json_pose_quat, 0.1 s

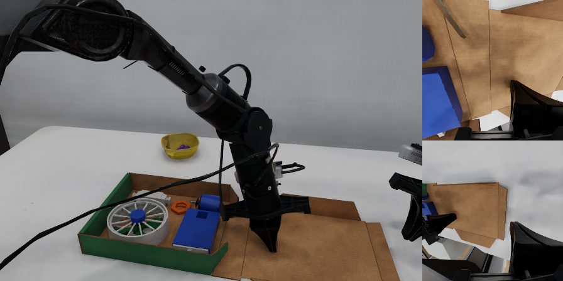R 317 -302 56, -3 33 -94, -4 -94 -33, 0. L 290 -87 16, -2 -28 -96, -1 -96 28, 0. Camera -167 -73 435, 88 18 -45, 20 -98 0
{"right": {"position": [0.317, -0.302, 0.056], "rotation": [0.168, -0.986, 0.017, 0.019], "gripper": 0.000}, "left": {"position": [0.290, -0.087, 0.016], "rotation": [0.139, 0.990, -0.007, -0.009], "gripper": 0.000}}

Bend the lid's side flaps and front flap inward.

{"right": {"position": [0.328, -0.310, 0.051], "rotation": [0.168, -0.986, -0.004, 0.001]}, "left": {"position": [0.284, -0.075, -0.004], "rotation": [0.121, 0.992, -0.006, -0.022]}}
